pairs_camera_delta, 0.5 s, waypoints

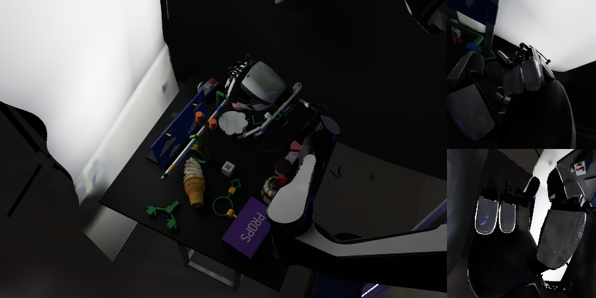R 134 -416 976, -33 78 54, 75 56 -34, 17, tips 36 93 69, 38 50 74, 22 74 7, 37 72 -7, 50 71 -23. L 26 -138 879, -44 -15 89, -59 -70 -41, 21, tips 25 -94 77, 25 -45 78, 19 -76 9, 34 -74 0, 49 -77 -18. Camera 832, 0 -54 -84

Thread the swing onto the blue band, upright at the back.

R: position x=+0 y=+0 z=+0 grip=+4 thumb thumb_x=+0 thumb_y=+0 thumb_z=+0 index index_x=+0 index_y=+0 index_z=+0 | L: position x=-23 y=+31 z=-17 rotation rx=-0.6 ry=-0.3 rz=-0.3 grip=-15 thumb thumb_x=+0 thumb_y=+0 thumb_z=+0 index index_x=+0 index_y=+0 index_z=+0
